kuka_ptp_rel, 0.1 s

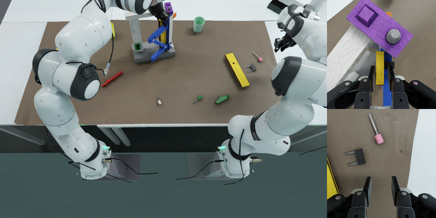R joints -28 -2 -1 -119 4 122 -33, 505 -654 184, 10 1 -100, 8 -100 0, 32. L joints -52 13 17 -87 -8 120 10, 601 10 304, 26 -22 -94, -64 -77 1, 25. Camera -226 3 1034, 40 0 -92, -1 -100 0

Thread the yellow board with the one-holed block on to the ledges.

R: PTP_REL {A1 0.83, A2 0.06, A3 0.63, A4 -0.44, A5 -1.29, A6 -1.37, A7 1.16}
R: GRIP(43.7)
L: PTP_REL {A1 0.00, A2 -0.50, A3 0.01, A4 0.62, A5 0.19, A6 -1.11, A7 -0.13}
L: GRIP(25.2)
